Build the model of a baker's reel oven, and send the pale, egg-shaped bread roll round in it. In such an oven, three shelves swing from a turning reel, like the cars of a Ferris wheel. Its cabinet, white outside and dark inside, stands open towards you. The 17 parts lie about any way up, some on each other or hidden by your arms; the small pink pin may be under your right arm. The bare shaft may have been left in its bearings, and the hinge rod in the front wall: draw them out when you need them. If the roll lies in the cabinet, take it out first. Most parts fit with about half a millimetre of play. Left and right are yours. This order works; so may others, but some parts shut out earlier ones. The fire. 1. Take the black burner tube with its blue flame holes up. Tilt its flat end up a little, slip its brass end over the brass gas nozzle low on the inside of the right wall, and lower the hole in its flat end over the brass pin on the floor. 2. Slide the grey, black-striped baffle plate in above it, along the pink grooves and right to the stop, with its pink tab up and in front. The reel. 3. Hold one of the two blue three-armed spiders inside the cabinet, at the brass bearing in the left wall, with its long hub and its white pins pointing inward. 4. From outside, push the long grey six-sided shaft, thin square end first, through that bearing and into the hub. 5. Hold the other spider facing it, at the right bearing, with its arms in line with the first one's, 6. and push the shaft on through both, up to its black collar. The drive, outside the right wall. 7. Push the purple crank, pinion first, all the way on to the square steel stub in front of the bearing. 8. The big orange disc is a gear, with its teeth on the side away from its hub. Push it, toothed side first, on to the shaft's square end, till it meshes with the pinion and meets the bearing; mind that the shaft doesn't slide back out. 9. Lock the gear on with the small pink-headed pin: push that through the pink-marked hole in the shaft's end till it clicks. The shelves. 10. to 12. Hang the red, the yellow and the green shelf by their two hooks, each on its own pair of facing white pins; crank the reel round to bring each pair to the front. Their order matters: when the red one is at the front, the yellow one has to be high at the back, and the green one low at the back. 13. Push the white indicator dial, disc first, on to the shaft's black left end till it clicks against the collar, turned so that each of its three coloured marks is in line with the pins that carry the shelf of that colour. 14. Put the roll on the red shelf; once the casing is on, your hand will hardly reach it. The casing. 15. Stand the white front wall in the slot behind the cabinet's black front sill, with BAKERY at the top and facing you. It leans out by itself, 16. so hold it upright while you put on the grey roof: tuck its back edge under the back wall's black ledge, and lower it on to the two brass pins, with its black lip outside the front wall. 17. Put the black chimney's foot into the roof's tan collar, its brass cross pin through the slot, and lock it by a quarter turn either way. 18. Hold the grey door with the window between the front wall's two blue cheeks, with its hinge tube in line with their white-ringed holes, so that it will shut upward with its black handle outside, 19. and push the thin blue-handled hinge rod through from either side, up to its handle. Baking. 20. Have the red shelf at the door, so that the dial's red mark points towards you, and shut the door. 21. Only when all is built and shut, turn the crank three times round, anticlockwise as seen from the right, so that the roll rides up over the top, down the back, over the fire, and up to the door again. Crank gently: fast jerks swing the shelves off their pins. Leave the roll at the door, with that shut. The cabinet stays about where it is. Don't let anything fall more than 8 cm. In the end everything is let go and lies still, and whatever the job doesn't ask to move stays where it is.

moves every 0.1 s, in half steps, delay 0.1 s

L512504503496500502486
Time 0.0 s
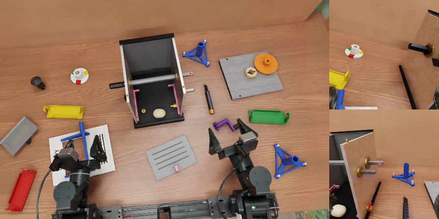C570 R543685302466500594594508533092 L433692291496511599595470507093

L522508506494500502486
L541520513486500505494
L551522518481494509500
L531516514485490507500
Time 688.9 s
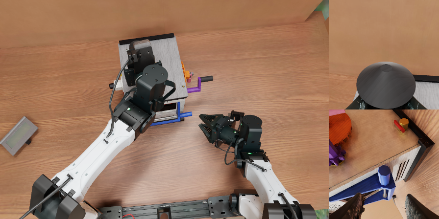C570 R527708311425538555508587451037 L479653347475520595597501525030

L547476487506514494490
L535482490506510494490
L525490494506508494490
L521500493504506498490
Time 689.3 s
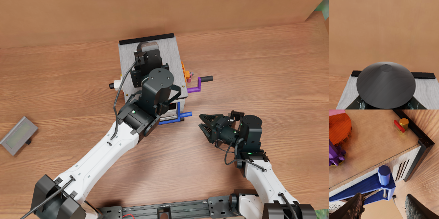C570 R527708311425538555508587451037 L484652346480518596598499520030

L517510491
L515516491
L513512493
L513508493
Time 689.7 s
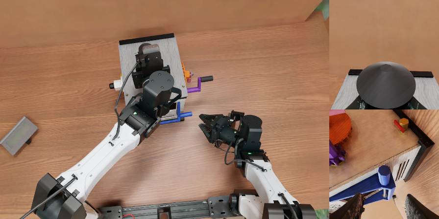C570 R527708311425538555508587451037 L485654346481518597598499519030

L513506493
L513502493
L513498493
L513494493
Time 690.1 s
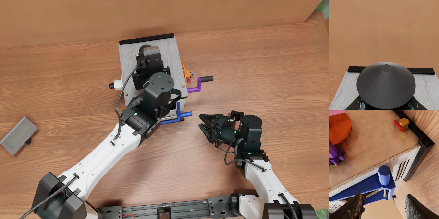C570 R527708311425538555508587451037 L485656346481518597598499519030

L513494493
L511494493
L506494494
L504494496
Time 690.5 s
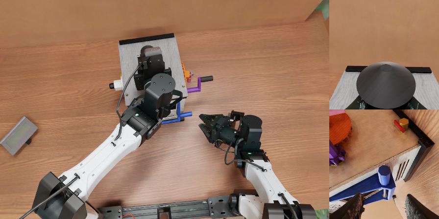C570 R527708311425538555508587451037 L486656345482518597598499518030

L502494496
L502494496
L504494496
L504494496
L504492496
L502494496
L504494496
L504494496
L502494496
L502494496
L502494496
L502492496
L504492496
L502492496
L502492498
L502492498
L502492498
L502492498
L502494496
L502496496
L502500496
L502506496
L502510496
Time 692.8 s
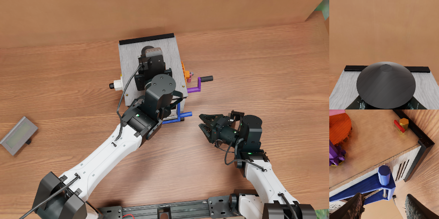C570 R527708311425538555508587451037 L487656345483517597598499518030

L504512496
L502512496498502500490
L502510496
L500506498
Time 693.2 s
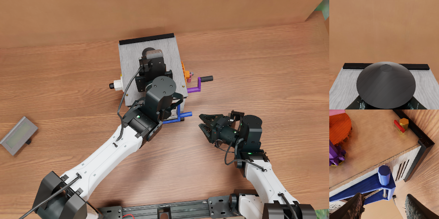C570 R527708311425538555508587451037 L487658345483517597598499517030

hold
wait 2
L500504498
L500504498
L500506498
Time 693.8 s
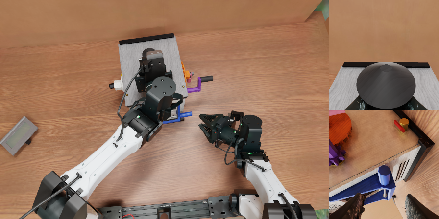C570 R527708311425538555508587451037 L487659345483518597599499517030

L502506498
L502506498
L502504498
L502506498
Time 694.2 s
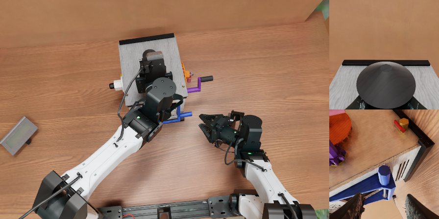C570 R527708311425538555508587451037 L487660345484518597599499517030

L502506498
L502506500
L502506500
L502508500
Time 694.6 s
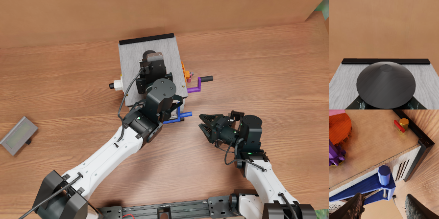C570 R527708311425538555508587451037 L487661344484518597599499517030

L502510500
L502510500
L502512500
L502512500
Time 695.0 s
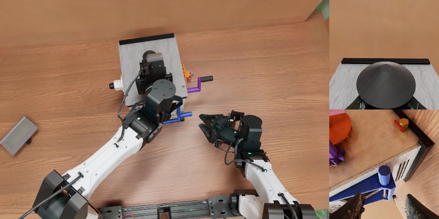C570 R527708311425538555508587451037 L487661344484518597599499517030

L502514500
L502514500
L502514500
L502512500
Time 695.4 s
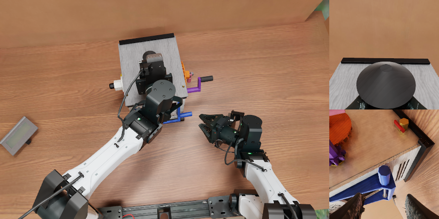C570 R527708311425538555508587451037 L487661344484517597599498517030

L502512500
L502512500
L502512500
L502510500
L502508500
L500508500
L502508500
L500508500
L500508500
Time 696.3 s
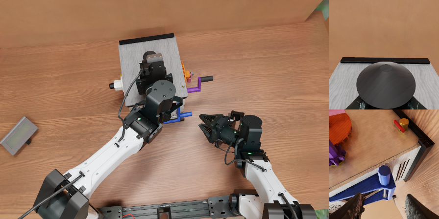C570 R527708311425538555508587451037 L488662345484517597599498517030

L500504500
hold
L500496498
L500496498
L500496498
L500496498
L500496500
L500496500
L500496500
L500496500
L500496498
L500496500
L500496500
L500498500500500500504
L500500500
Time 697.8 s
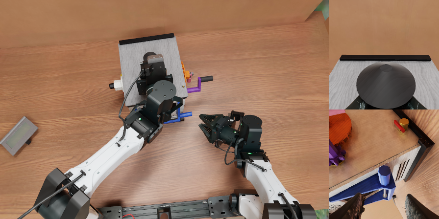C570 R527708311425538555508587451037 L488663345484518597599499517030

L500506500
L500510502
L500516502
L500520502498500502500
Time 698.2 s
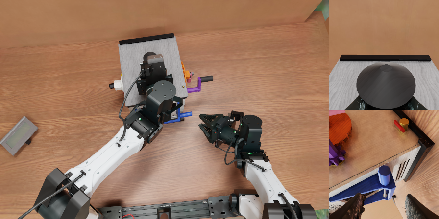C570 R527708311425538555508587451037 L488663345484518597599499517030

L500524502
L500522502
L500520502
L500520502
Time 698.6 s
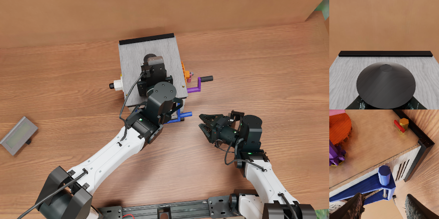C570 R527708311425538555508587451037 L488666345484518597599499517030

L500514502
L500508502
L498504502
L498500502500500500500
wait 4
L498502502498506500500
L500502502500512500500
L500502502500522502500
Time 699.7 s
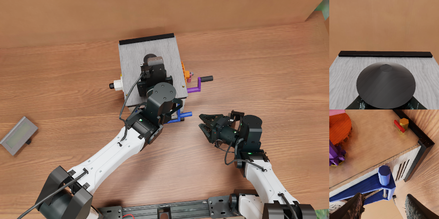C570 R527708311425538555508587451036 L488666345484518597599498517030

L502502500498534502500
L506502498498540504500
L506504498498544504500
L506504498500544506500
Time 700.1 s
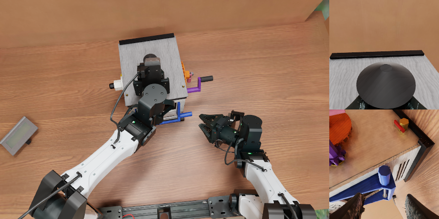C570 R527708311425538555508587451036 L488666344497517598600497504030

L508504499500544506500
L508504499500544506500
L508504499500544506500
L508502497500546506500
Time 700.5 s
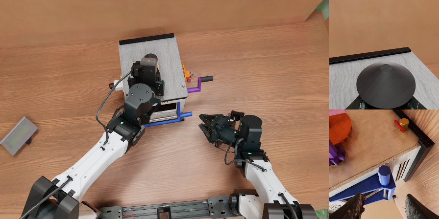C570 R527708311425538555508587451036 L488666344516518597599497484030

L508504497502546506500
L508504495502546506500
L508504495502546504500
L508504495502546504500
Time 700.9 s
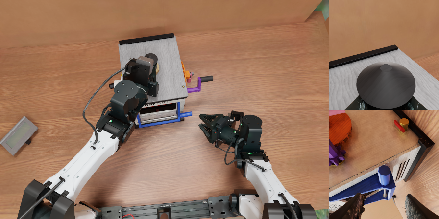C570 R527708311425538555508587451036 L488666344535518592594497465030

L508504495502546504500
L508504495504546504500
L508504495504544504500
L508502497504544506500
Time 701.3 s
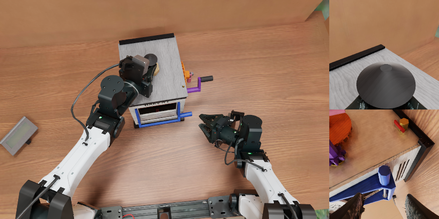C570 R527708311425538555508587451036 L488666344553517583585497447030

L508502497502544506500
L508502497502546504500
L508502497502546504500
L508502497504546504500
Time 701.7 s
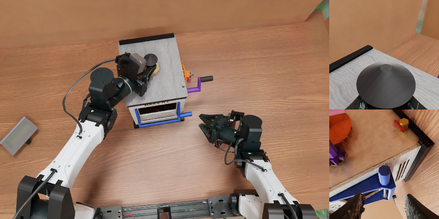C570 R527708311425538555508587451036 L488666344568518571573498432030

L508502497504546502500
L508502495504546502500
L506502494504544502500
L506502494504544502500
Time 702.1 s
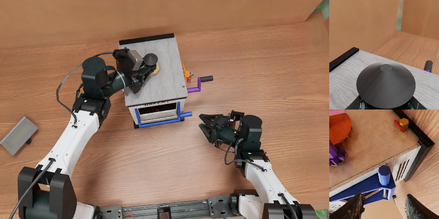C570 R527708311425538555508587451036 L488666343581519556557497418030

L506502494506544502500
L504502494506544500500
L502502496506544500500
L502502496506544500500
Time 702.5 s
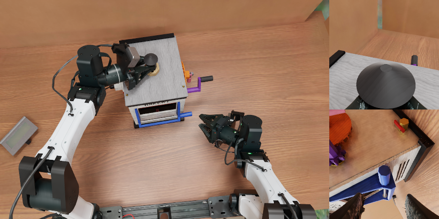C570 R527708311425538555508587451036 L488666343590520539540497408030

L502502496508542499500
L502500498510536497500
L502500498510530497500
L502502498510522497500
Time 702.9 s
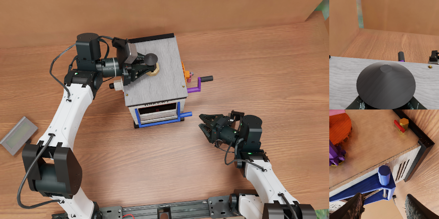C570 R527708311425538555508587451036 L488665343596520521522496403030

L502500500510514497500
L502502500508508497500
L500502500504506496500
L500502500502506496500
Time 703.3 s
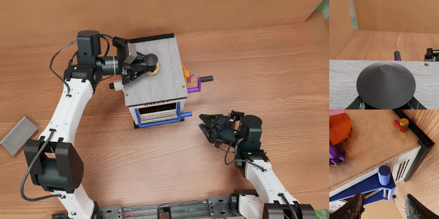C570 R527708311425538555508587451036 L488666343597520517517498402030

L502502500502506496500
L500502500502506496535
L500502500502506496535
L500500500504504496518
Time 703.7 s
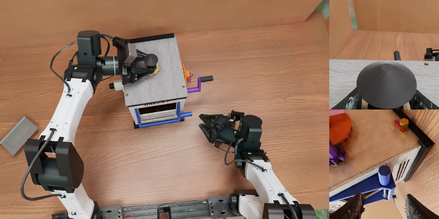C570 R527708311425538555508587451036 L488666343597520516517497401055

L500492500506504496500
L500492498506504496500
L500492498504504498500
L500492498504504498500
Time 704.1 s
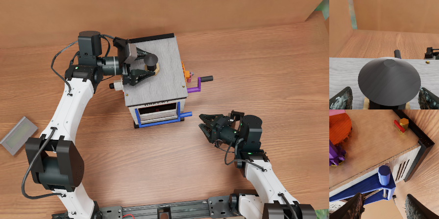C570 R527708311425538555508587451036 L488667343597520516517497401064

L500490498506504496500
L500488500508504497500
L500490500506504496500
L494490498506504496500
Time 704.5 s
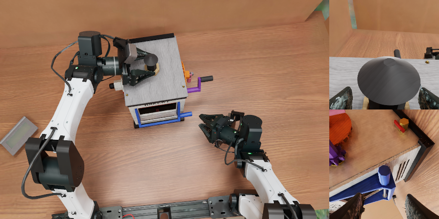C570 R527708311425538555508587451036 L488667343597520516517497401064

L490488497506504496500
L476486494506504496500
L462484493506504498500
L442474494510502499500
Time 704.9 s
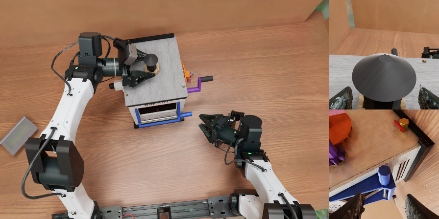C570 R527708311425538555508587451036 L488668341597521514516492402064

L426462503520498497500
L414462500522490500494
L410462495522484502494
L407464485518476507488
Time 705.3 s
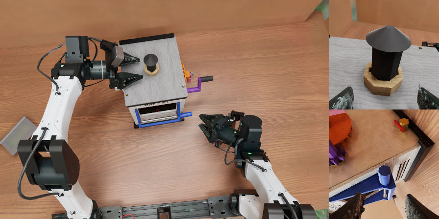C570 R527708311425538555508587451036 L477669341596523518520489403061

L408466471513470509488
L430464475513474509488
L432470475509470511488
L424482472503464510491
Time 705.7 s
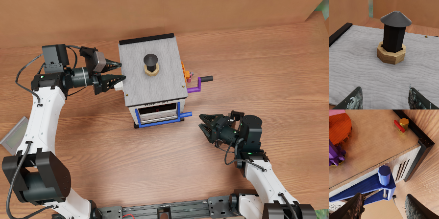C570 R527708311425538555508587451036 L464668337591526531534493406043

L433486477501468508500
L430486475501464508500
L426490471501460508500
L438490473500466506500
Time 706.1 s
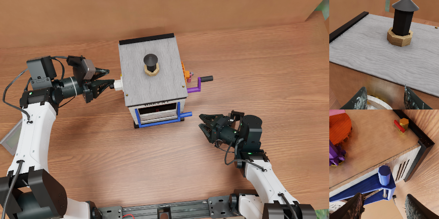C570 R527708311425538555508587451036 L455670333584530545549493413037

L434490471500464504500
L430498467502460504500
L442496472500466504500
L440496470500462504500
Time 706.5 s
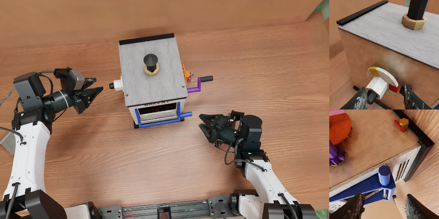C570 R527708311425538555508587451036 L445673328573534559565492424037

L434502465502458504500
L444500470502466502500
L442502468502462500500
L436508463504458500500
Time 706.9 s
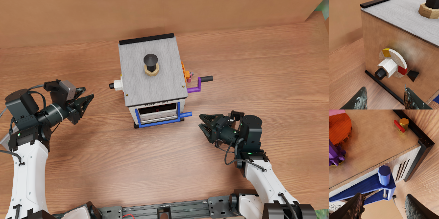C570 R527708311425538555508587451036 L438676323561535571577492437037

L446506468502464500500
L444510474500462500500
L436518475500458502500
L423534478496450502500
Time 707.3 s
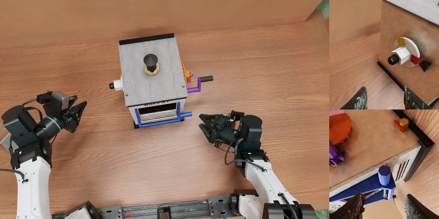C570 R527708311425538555508587451036 L431680318548536580587491452037

L419540488494448504500
L436526495496460502500
L434530499496460504500
L426532503496458506500
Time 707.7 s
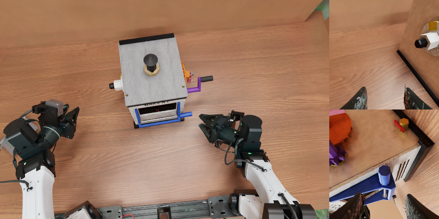C570 R527708311425538555508587451036 L422688316530540587595490472037

L434528501494464504500
L428540497492460501500
L422544494494454504500
L434536493494462504500
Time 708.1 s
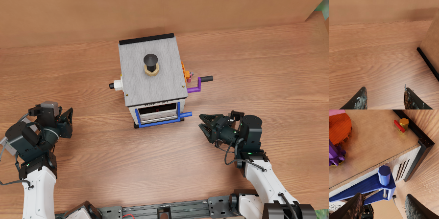C570 R527708311425538555508587451036 L414694316514543589599491489037

L431540487492458501500
L421538484494452504500
L433530483496460504500
L429534477494456502500
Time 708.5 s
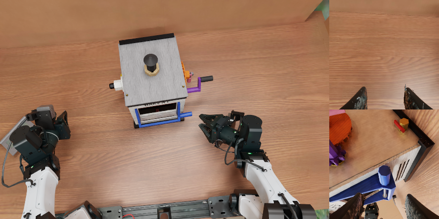C570 R527708311425538555508587451036 L406702315497547588599491508037

L424534472496452504500
L417542462496446504500
L413546454494442504500
L414542446496440504500
